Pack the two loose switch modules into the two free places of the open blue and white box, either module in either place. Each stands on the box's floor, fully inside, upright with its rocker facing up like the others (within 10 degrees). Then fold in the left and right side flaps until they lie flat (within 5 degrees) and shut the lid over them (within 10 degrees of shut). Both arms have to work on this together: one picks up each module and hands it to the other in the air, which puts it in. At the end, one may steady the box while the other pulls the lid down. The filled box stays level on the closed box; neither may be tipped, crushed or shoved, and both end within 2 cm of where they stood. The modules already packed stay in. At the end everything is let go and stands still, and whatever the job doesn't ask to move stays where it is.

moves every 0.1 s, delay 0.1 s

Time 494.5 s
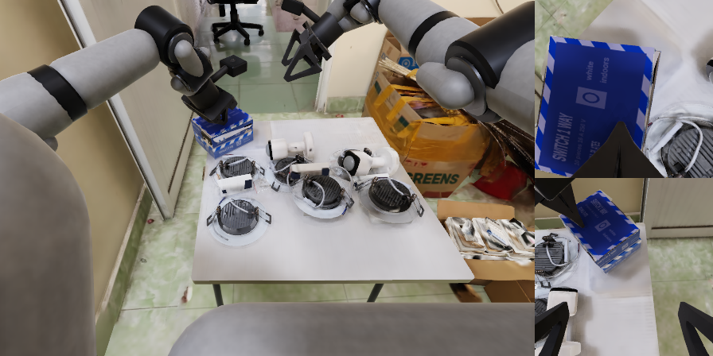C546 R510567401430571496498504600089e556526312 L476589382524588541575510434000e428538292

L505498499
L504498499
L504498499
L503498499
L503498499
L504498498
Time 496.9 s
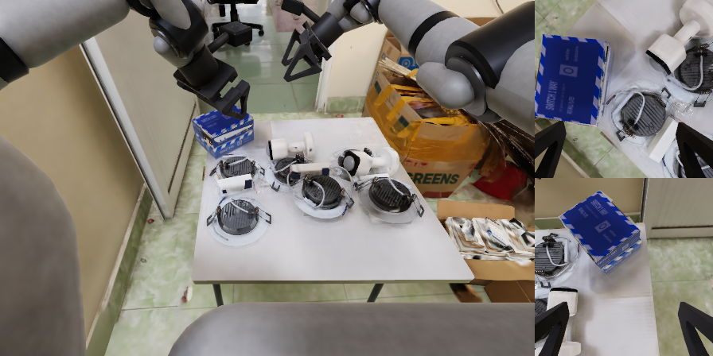C546 R510567401430571496498504600089e556526312 L481569366527588539574507433088e423525285

L496495503
L496496503
L496496503
L496495504
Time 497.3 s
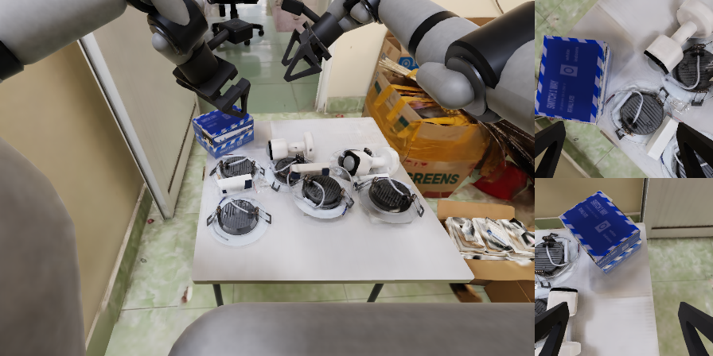C546 R510567401430571496498504600089e556526312 L481568366527588539574507433088e423524285

L497496503
L498498502
L498499501
hold
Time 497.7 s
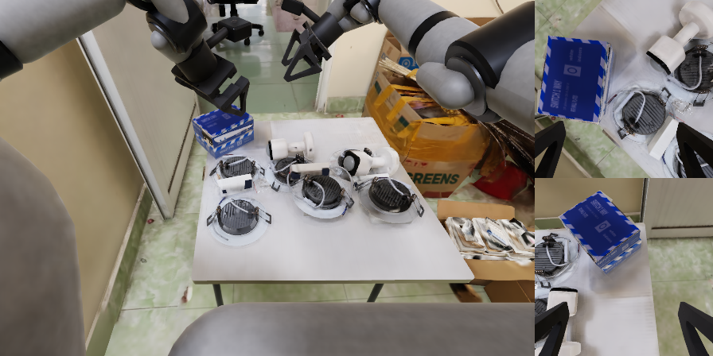C546 R510567401430571496498504600089e556526312 L480568367527588540574508433088e423524284

hold
hold
hold
hold
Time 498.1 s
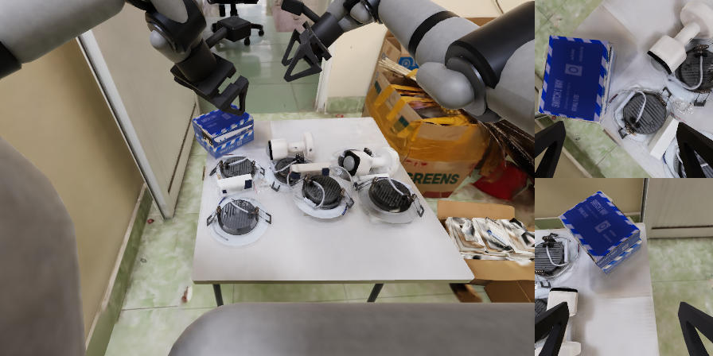C546 R510567401430571496498504600089e556526312 L480568367526588540574508434088e423524284

hold
hold
hold
hold
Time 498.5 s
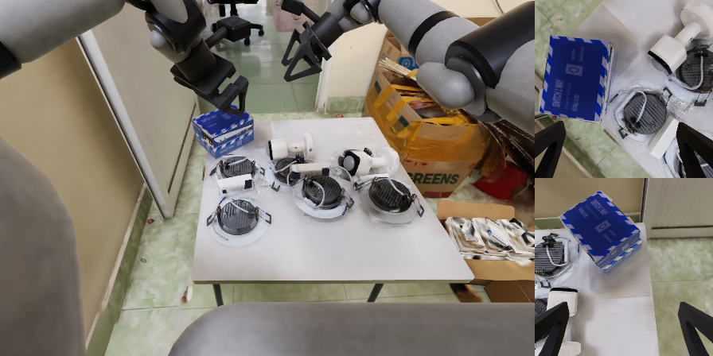C546 R510567401430571496498504600089e556526312 L480568367526588540574508434088e423524284

hold
hold
hold
hold
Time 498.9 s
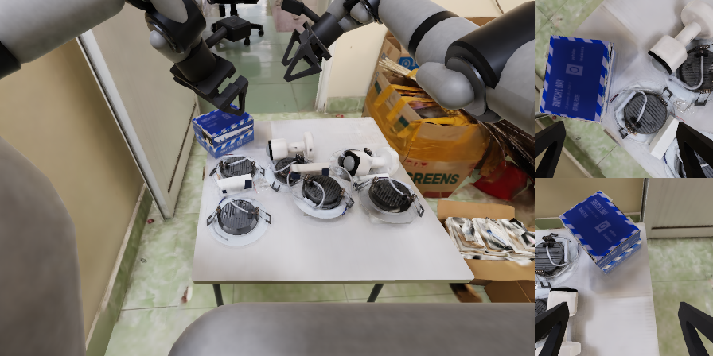C546 R510567401430571496498504600089e556526312 L480568367526588540574508434088e423524284

hold
hold
hold
hold
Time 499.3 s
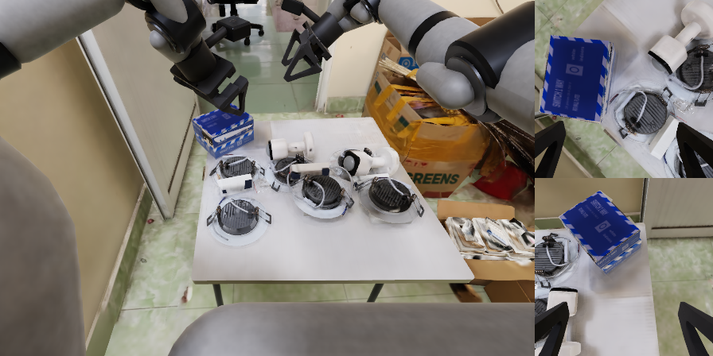C546 R510567401430571496498504600089e556526312 L480568367526588540574508434088e423524284

done
